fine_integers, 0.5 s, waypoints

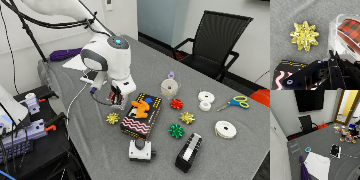R 465 -261 91, -4 17 -98, 76 64 8, 4. Camera 274 -713 614, 40 62 -68, 81 -58 -5
46544,-26136,9059,-12618,-27460,-2142,354

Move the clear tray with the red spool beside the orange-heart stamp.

47159,-26165,6688,-12825,-27458,-2362,0
